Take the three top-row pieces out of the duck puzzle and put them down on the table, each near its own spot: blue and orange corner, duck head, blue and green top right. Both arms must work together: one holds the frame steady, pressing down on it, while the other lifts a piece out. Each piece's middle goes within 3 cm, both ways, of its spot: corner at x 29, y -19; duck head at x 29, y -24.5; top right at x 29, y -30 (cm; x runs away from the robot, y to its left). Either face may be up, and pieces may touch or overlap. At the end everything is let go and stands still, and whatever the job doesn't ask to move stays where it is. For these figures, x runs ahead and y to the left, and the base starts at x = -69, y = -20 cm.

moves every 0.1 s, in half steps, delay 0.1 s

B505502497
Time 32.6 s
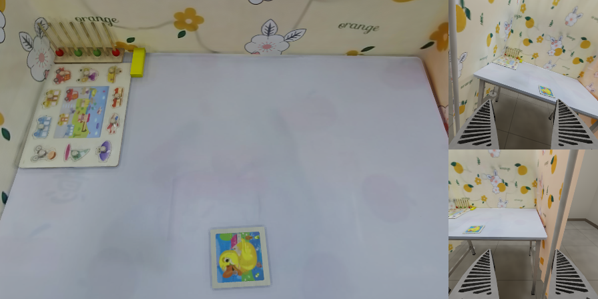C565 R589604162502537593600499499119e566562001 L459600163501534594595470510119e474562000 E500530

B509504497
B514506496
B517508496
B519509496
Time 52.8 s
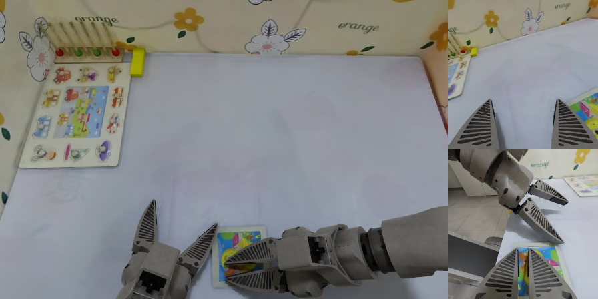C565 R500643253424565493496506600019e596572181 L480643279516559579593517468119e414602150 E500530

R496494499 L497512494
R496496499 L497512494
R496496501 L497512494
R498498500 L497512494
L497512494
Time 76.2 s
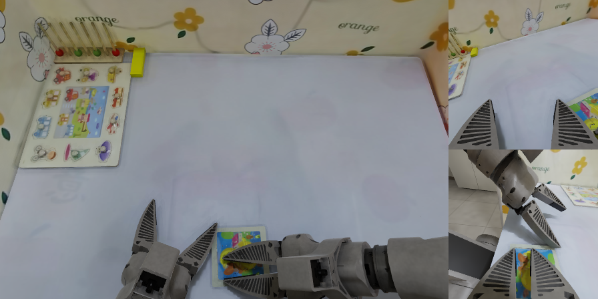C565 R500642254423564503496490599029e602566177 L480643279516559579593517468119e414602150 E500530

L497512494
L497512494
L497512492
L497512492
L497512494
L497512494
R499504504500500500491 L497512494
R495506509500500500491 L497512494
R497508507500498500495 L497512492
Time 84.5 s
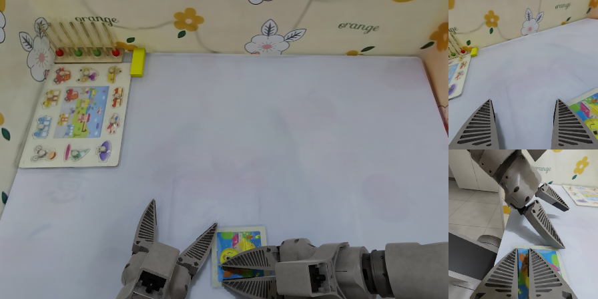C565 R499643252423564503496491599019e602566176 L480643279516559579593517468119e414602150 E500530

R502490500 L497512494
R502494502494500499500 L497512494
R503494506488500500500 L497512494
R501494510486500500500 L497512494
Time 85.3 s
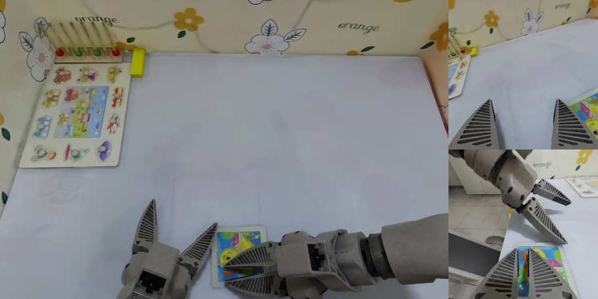C565 R500643252424565492496507600019e599567182 L480643279516559579593517468119e414602150 E500530

R499496504 L497512494
R496496503 L497512494
R496494503 L497512494
R496494503 L497512494
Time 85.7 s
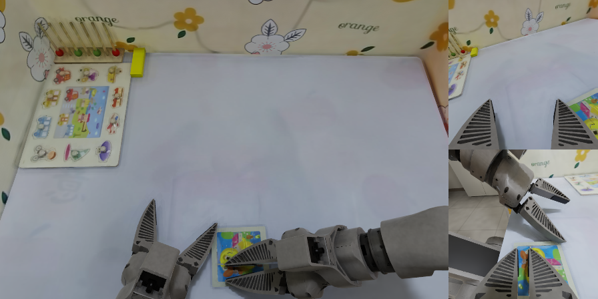C565 R500643252424565492496508600019e598567183 L480643279516559579593517468119e414602150 E500530

R498496502 L497512492
L497512494
L497512494
L497512494
L497512494
L497512494
L497512494
L497512494
R498502502 L497512494
R497502505 L497512494
R496504503 L497512494
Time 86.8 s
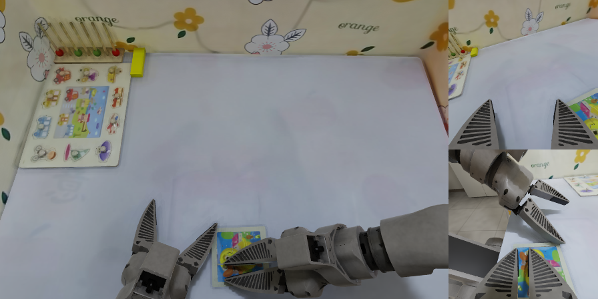C565 R500642253424564492496508600019e598567183 L480643279516559579593517468119e414602150 E500530

R498508502 L497512494
R500510500 L497512494
R502510498 L497512494
R504512497 L497512494
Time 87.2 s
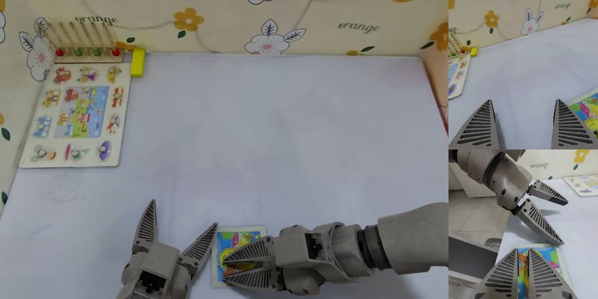C565 R499643253423564492496507600019e598567184 L480643279516559579593517468119e414602150 E500530

R504514497 L497512494
R504512497 L497512494
R504510497 L497512494
R504510497 L497512492
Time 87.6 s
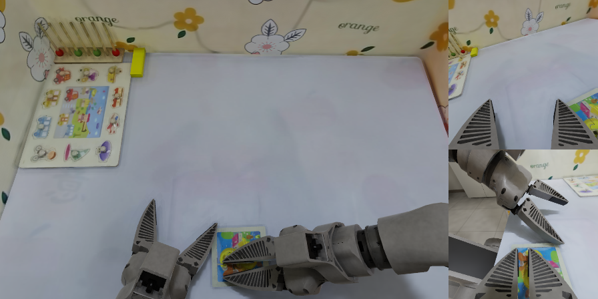C565 R499643253423563492496507600019e597567184 L480643279516559579593517468119e414602150 E500530

R504510497 L497512494
R504510497 L497512494
R504510497 L497512494
R504510497 L497512494
R504510497 L497512494
R504508497 L497512494
R504508497 L497512494
R504508497 L497512494
R504508497 L497512494
R504508497 L497512494
R502506498 L497512494
R502504498 L497512494
R502502500 L497512494
R502500500 L497512494
R502498500 L497512494
R502496500 L497512494
R504498501 L497512494
R504498499 L497512494
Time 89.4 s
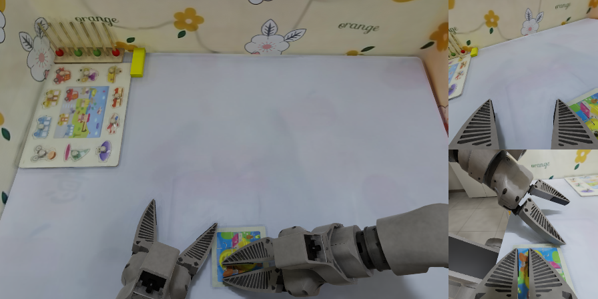C565 R499643253423564492496508600019e598567184 L480643279516559579593517468119e414602150 E500530

R504500499 L497512494
L497512494
L497512494
L497512494
L497512494
L497512494
L497512494
L497512494
L497512494
L497512494
L497512494
L497512494
L497512494
L497512494
L497512494
R501502504 L497512494
R501502508 L497512494
R501502508 L497512494
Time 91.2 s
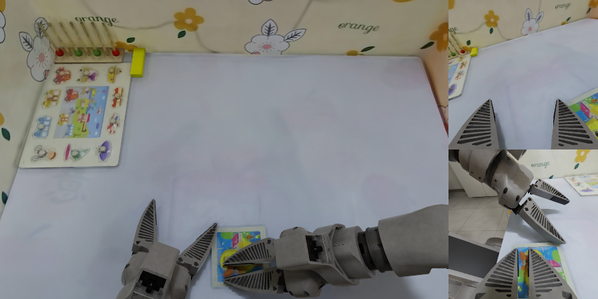C565 R500643253424564492496508600019e598567183 L480643279516559579593517468119e414602150 E500530

R501502508504500499500 L497512494
R501502508508500501500 L497512494
R501502508512500500500 L497512494
R503504504512500500500 L497512494
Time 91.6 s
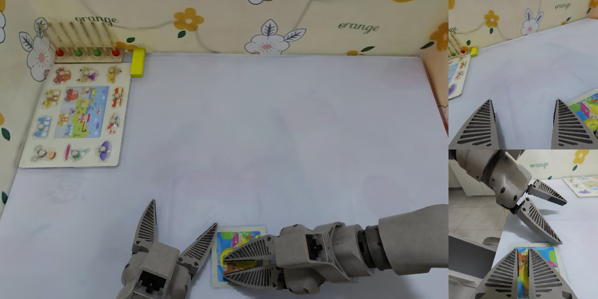C565 R500643255424564495496503600019e598567183 L480643279516559579593517468119e414602150 E500530

R502502502514498500500 L497512494
R500500500514500502500 L497512494
R500500498512500502500 L497512494
R501502492506500501500 L497512494
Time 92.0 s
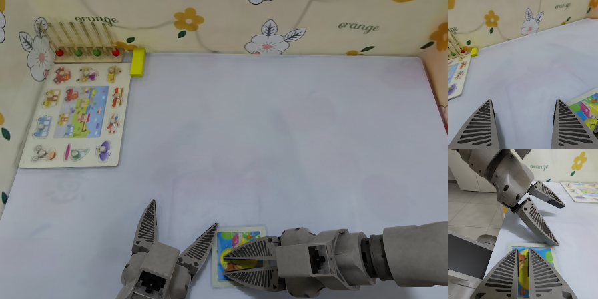C565 R500643255423564501496494600019e600567180 L480643279516559579593517468119e414602150 E500530

R501502490 L497512494
R500502488 L497512494
R500502488 L497512494
R500502488 L497512494
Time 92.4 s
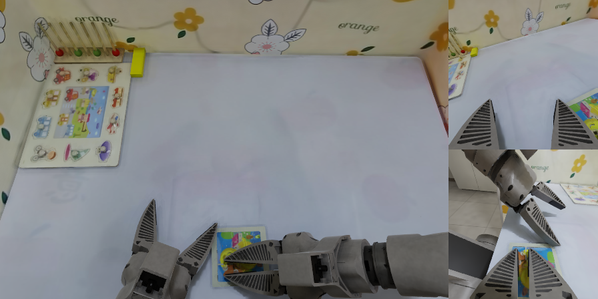C565 R500643254423564502496492600019e601566177 L480643279516559579593517468119e414602150 E500530

R500502488 L497512494
R499502490 L497512494
R499502494 L497512494
R499502496 L497512494
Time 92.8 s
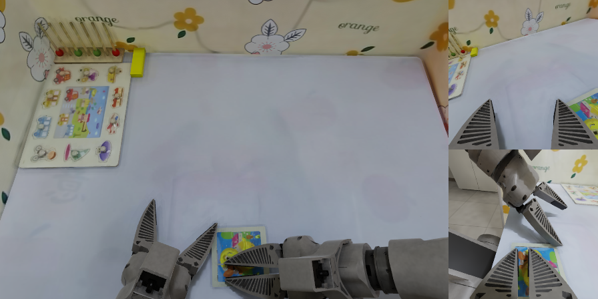C565 R500643253423564502496492600019e602566177 L480643279516559579593517468119e414602150 E500530

R499502496 L497512494
R499502496 L497512494
L497512494
L497512494
L497512494
L497512494
L497512494
L497512494
L497512494
L497512494
L497512494
R498502500 L497512494
R498502500498498500500 L497512494
R498502500494498499500 L497512494
R500502500492500499500 L497512494
R500502500492502499500 L497512494
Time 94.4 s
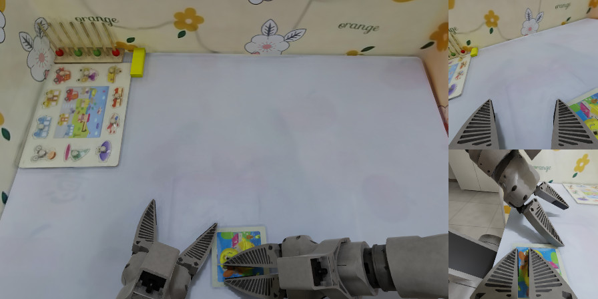C565 R500643252423564500495495600019e601566178 L480643279516559579593517468119e414602150 E500530

L497512494
L497512494
L497512494
L497512494
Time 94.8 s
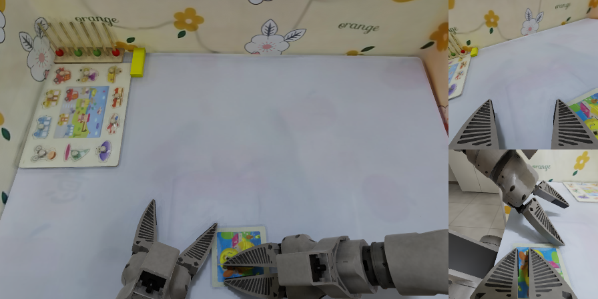C565 R500643252423564499496497600019e601566178 L480643279516559579593517468119e414602150 E500530

L497512494
L497512494
L497512494
L497512494
L497512494
L497512494
L497512494
L497512494
L497512494
R502502502496500501500 L497512494
R502502502494500499500 L497512494
R500502502492500499500 L497512494
R500502502492500499500 L497512494
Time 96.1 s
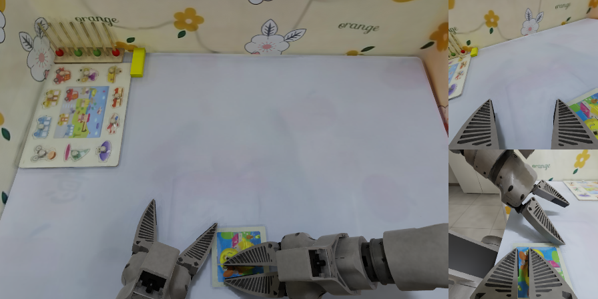C565 R500643252423564497496500600019e600567180 L480643279516559579593517468119e414602150 E500530

R501502504492500499500 L497512494
R501502504490500499500 L497512494
R502504502492500499500 L497512494
R502504502492500499500 L497512494
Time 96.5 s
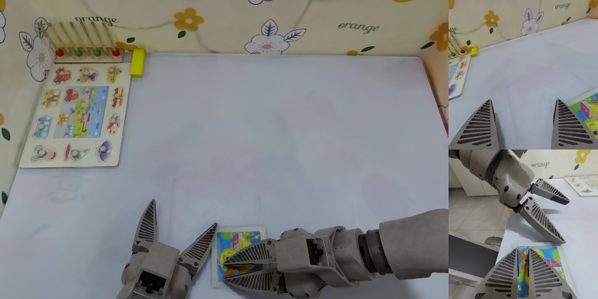C565 R500644253424564493496506600019e598567183 L480643279516559579593517468119e414602150 E500530

R502504502 L497512494
R502504502 L497512494
R502504502 L497512494
R502504502 L497512494
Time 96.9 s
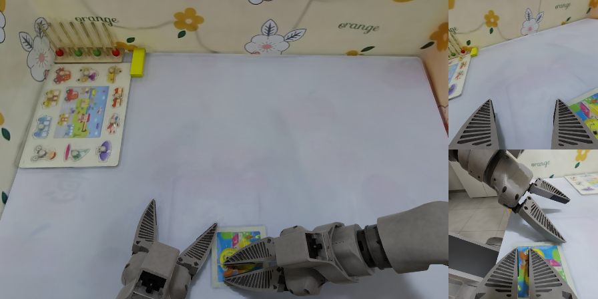C565 R500644253424564491495509599019e597568184 L480643279516559579593517468119e414602150 E500530

R502504502 L497512494
R502504502 L497512494
R502504502 L497512494
R502504502 L497512494
R502504502 L497512494
R502504502 L497512494
R502504502 L497512494
R502504502 L497512494
R502504502 L497512494
R502504500504500499500 L497512494
R502504500506500501500 L497512494
R502504500508500501500 L497512494
R502504498508500499500 L497512494
R504504497506500499495 L497512494
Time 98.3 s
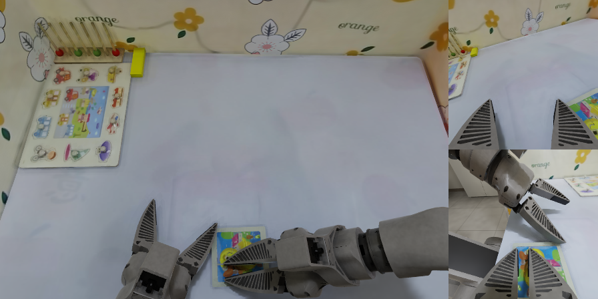C565 R500644253423564493496506600019e598567183 L480643279516559579593517468119e414602150 E500530

R504504499504500499495 L497512494
R502504500506500499500 L497512494
R502502500508500499500 L497512494
R504502499512500500500 L497512494
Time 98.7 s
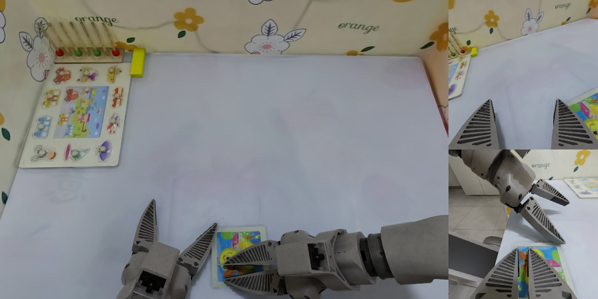C565 R500644253423564496496502600018e599567181 L480643279516559579593517468119e414602150 E500530

R504502497514500500500 L497512494
R504502497514500500500 L497512494
R502502498514498500500 L497512494
R502502498514498500500 L497512494
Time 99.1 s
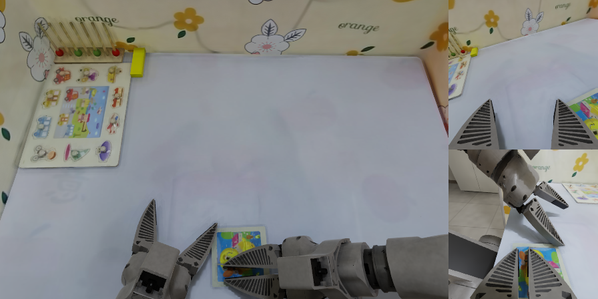C565 R500643252423564502496492600018e602566176 L480643279516559579593517468119e414602150 E500530

R504502499512500500500 L497512494
R504502499512500500495 L497512494
R504502497514500500505 L497512494
R504502497514500500500 L497512494
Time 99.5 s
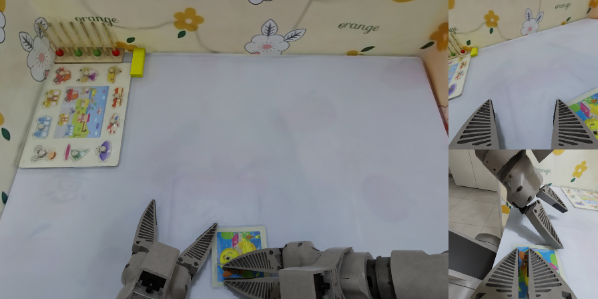C565 R500643252422563507496484599016e603565173 L480643279516559579593517468119e414602150 E500530

R504502497512500500500 L497512494
R504502497508500499500 L497512494
R504504497 L497512494
R504504499 L497512494
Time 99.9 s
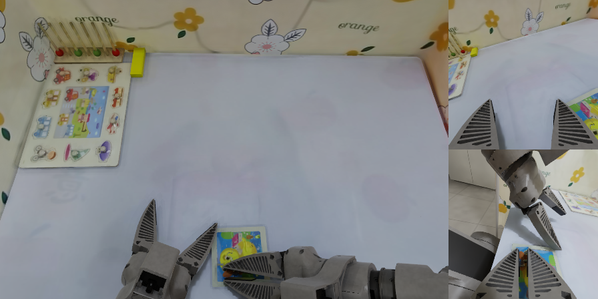C565 R500642252422562512496477597015e604564170 L480643279516559579593517468119e414602150 E500530

R504504499 L497512494
R502504500 L497512494
R502504500 L497512494
R504504499 L497512494
R504504499 L497512494
R502504500 L497512494
R502504500 L497512494
R504504499 L497512494
R504504499 L497512494
R502504500 L497512494
R502504502 L497512494
R503504506502498500500 L497512494
R503504510504498499500 L497512494
R504504512506500497500 L497512494
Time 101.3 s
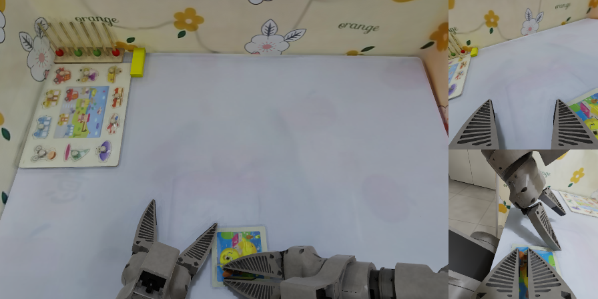C565 R500642252422562511496477597015e604564170 L480643279516559579593517468119e414602150 E500530

R504504514 L497512494
R502504516 L497512492
R504504514 L497512492
R505504509 L499512492
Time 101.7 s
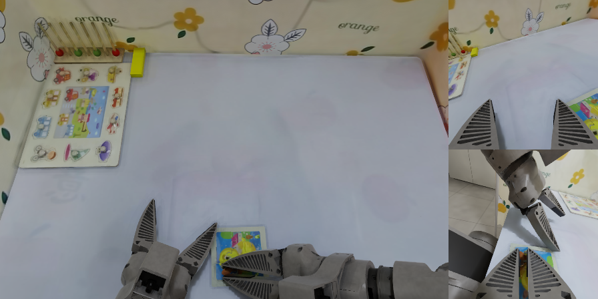C565 R499642253422562512495475597014e604565171 L480643279516559579593517468119e414602150 E500530

R507504509 L499512492
R507504509 L497512494
R507504507 L497512494
R507504507 L499512492
R507504509 L499512492
R507504509 L497512492
R507504507 L497512494
R507504507 L499512492
R507504507 L499512492
R507504509 L499512494
R505504509 L497512494
R505502509 L497512492
R505500509500500498500 L499512492
R503498508496500499500 L499512492
R501496508 L497512494
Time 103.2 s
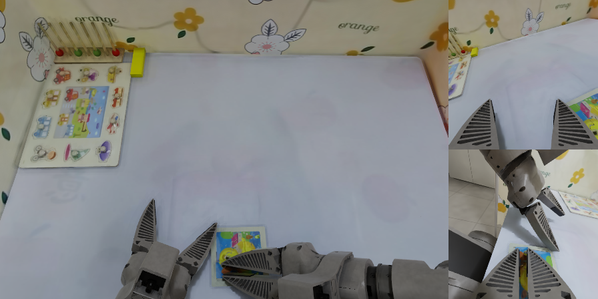C565 R499642254422562511495476597014e604565171 L480643279516559579593517468119e414602150 E500530

R503494506494502499514 L497512494
R503490506492502499500 L499512492
R501490504490500499496 L499512492
R499488504488500500489 L499512492
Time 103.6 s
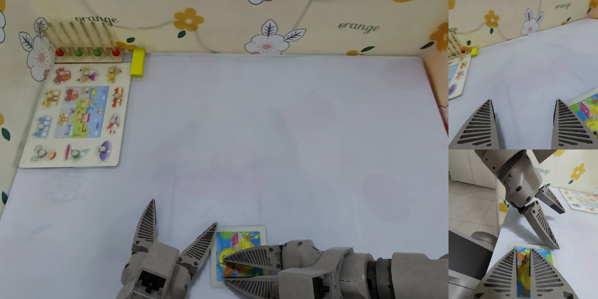C565 R500642253423564508496482598023e603565173 L480643279516559579593517468119e414602150 E500530

R497490507488500502509 L497512494
R497492505488500502517 L497512494
R497494505494500501510 L499512492
R497494505 L499512492
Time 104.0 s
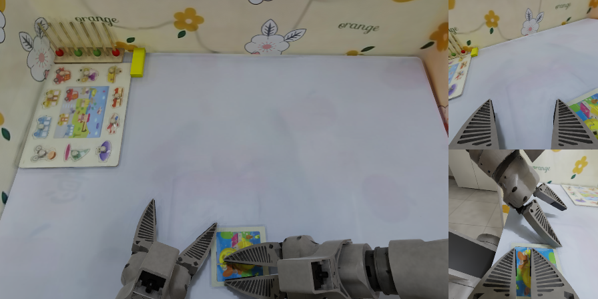C565 R500642253424564503496491599029e602565176 L480643279516559579593517468119e414602150 E500530

R497496505 L497512494
R497494505 L497512494
R497494505 L499512492
R496494503 L499512492
R496494503 L499512492
R498496502 L497512494
R499496504 L497512494
R498496502 L499512492
L499512492
L497512494
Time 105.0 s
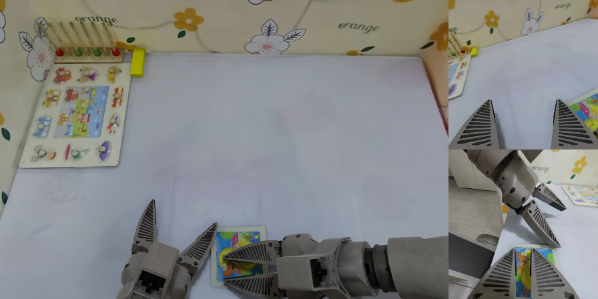C565 R500642254423564503496491599029e602565177 L480643279516559579593517468119e414602150 E500530

L497512494
L499512492
L499512492
R500502500498500500491 L499512494
R500506498496500501491 L497512494
R502508498496500501495 L497512492
R502510498 L499512492
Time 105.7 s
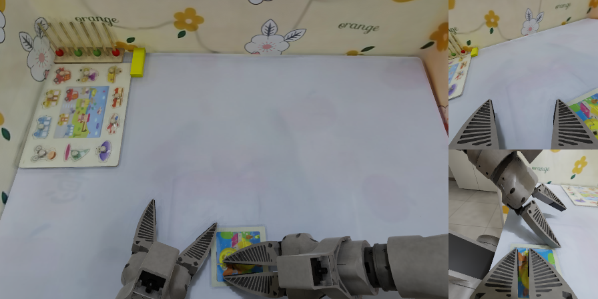C565 R500642254423564502496492600020e601566177 L480643279516559579593517468119e414602150 E500530

R501510496 L499512492
R501510492 L497512494
R501510490 L497512494
R501508490 L499512492
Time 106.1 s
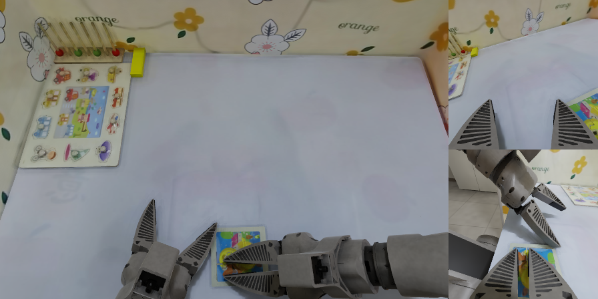C565 R500642254423564502496492600020e601566177 L480643279516559579593517468119e414602150 E500530

R501508492496500499500 L499512492
R501508494494500499500 L499512494
R499508494492500499500 L497512494
R502508498492500499500 L497512492
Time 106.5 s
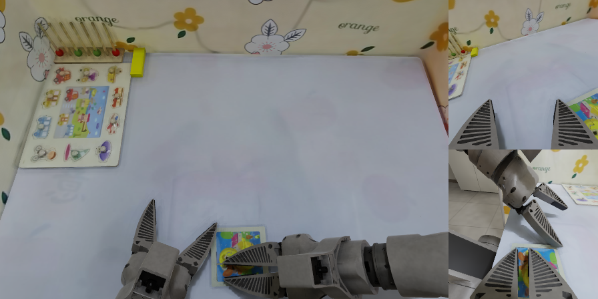C565 R500643253423564500496494600020e601566178 L480643279516559579593517468119e414602150 E500530

R500506498 L499512492
R500506498 L499512492
R501504496 L497512494
R502504498 L497512494
